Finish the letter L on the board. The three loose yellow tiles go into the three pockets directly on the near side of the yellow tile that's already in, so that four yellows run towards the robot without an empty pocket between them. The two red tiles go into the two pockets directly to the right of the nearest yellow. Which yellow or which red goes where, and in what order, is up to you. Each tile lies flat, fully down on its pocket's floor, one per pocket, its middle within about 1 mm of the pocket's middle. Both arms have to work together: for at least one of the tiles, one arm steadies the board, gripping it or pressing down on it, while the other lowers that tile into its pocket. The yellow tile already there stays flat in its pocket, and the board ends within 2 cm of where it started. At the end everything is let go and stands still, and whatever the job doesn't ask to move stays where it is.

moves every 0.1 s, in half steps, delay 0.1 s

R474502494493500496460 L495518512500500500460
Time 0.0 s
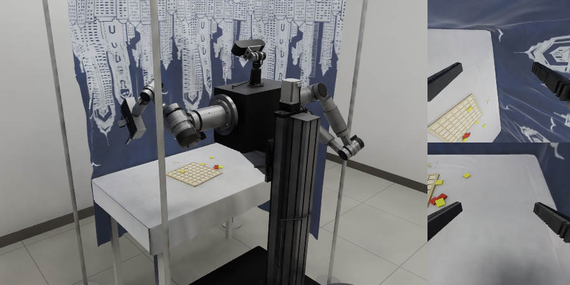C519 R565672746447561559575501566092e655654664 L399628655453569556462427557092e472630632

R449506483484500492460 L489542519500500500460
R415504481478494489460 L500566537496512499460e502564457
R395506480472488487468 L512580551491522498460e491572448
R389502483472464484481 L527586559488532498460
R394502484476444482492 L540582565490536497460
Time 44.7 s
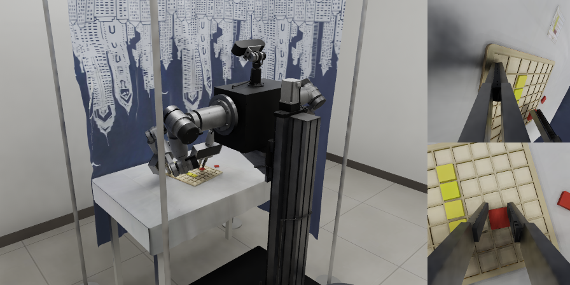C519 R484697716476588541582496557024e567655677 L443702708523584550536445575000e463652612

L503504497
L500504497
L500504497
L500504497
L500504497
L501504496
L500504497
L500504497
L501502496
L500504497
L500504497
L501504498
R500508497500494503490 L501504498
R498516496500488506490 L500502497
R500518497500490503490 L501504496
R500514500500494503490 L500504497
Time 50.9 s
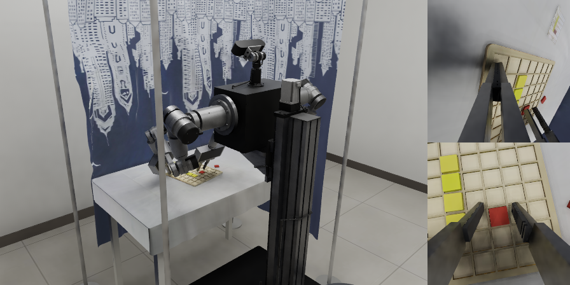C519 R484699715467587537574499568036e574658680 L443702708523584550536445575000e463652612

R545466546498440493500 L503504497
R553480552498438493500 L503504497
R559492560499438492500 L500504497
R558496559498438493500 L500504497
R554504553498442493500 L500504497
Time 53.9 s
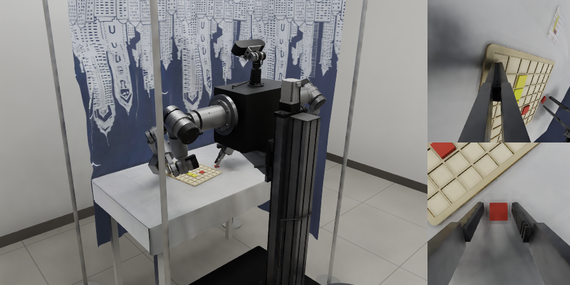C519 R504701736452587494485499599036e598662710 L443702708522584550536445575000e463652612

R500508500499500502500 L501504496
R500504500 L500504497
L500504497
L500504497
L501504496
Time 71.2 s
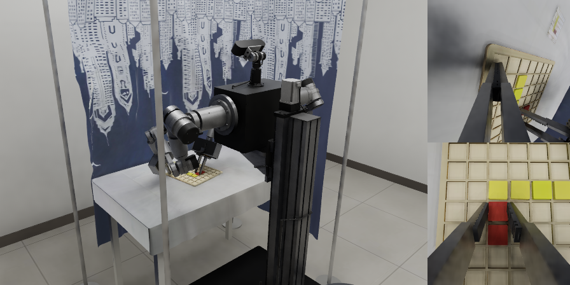C519 R480701706468587462424500565024e569648711 L443702708523584550536445575000e463652612

L500504497
L501504498
L501502498
L500504497
L501504496
L501504496
L500504497
L500504497
L500504497
L500504497
L501504496
R499500502502500501533 L500504497
R500500500502500501533 L500504497
R500500500500500500524 L500502497
R500500500500500500511 L503504497
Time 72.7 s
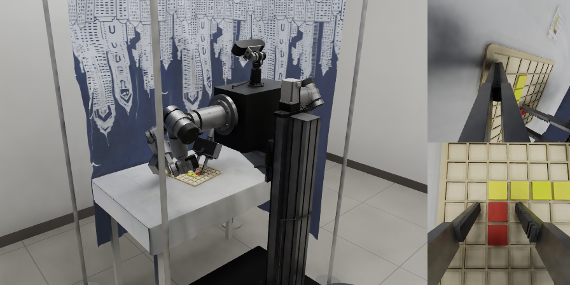C519 R480701706467587463424499565050e569649711 L443702708523584550536445575000e463651612

L501504496
L500504497
L500504497
R497482500 L498484493495508506500
R496464502 L498464490490516512500
R485456508 L494452485481528523500
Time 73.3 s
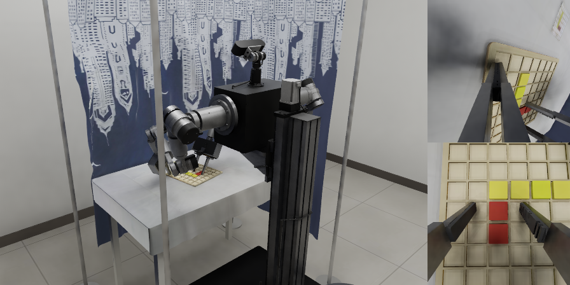C519 R480700706467587463424500565056e568648712 L444701706522586545541449576000e462650614

R473450517 L487448481474540531500
R468458520 L484452476473542532500
R468470520 L482454472475542533500
R481486510 L490472484485524518500
R493494502 L496490499496504505500
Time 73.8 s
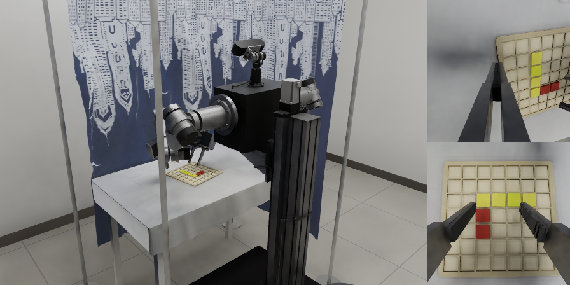C519 R473690711467587463424499566056e562641715 L441689700509598520574480564000e455640623

hold
hold
hold
hold
hold
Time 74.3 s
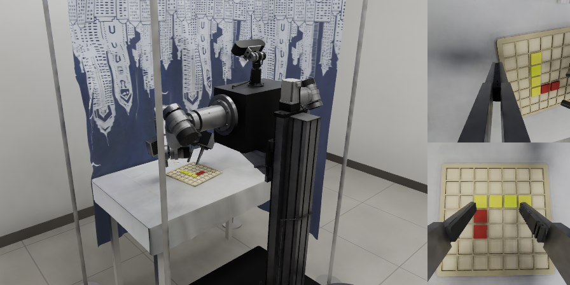C519 R473689711467587463424499566056e561640716 L440688700508598519575481563000e454638624

hold
hold
hold
hold
hold
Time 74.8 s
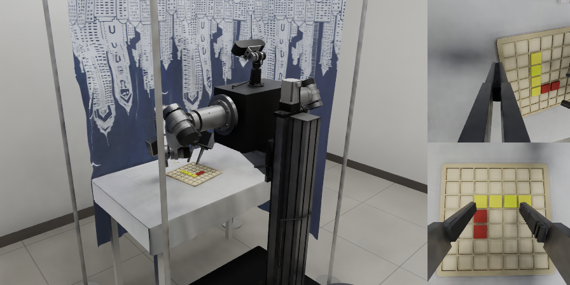C519 R473689711467587463424499566056e561640716 L440688700508598519575481563000e454638624

hold
hold
hold
hold
hold
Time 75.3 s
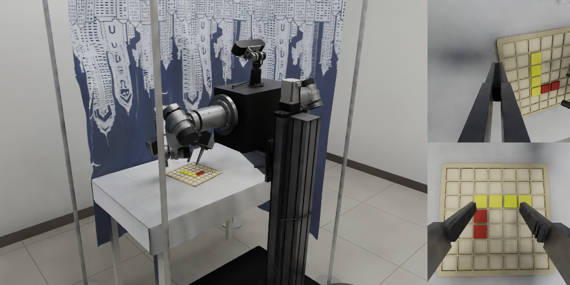C519 R473689711467587463424499566056e561640716 L440688700508598519575481563000e454638624

done
